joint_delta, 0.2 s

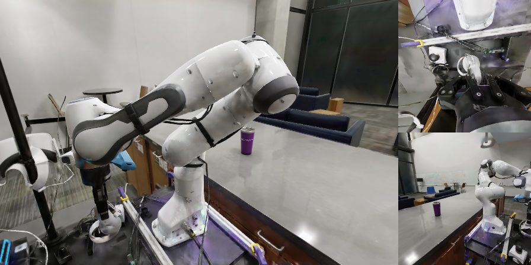R joints 127 -55 53 -169 48 118 -35, 36 293 193, -2 2 -100, -99 14 2, 34. Camera -525 341 618, 75 -56 -34, -60 -80 -2

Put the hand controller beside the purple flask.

R438471452490449472511466
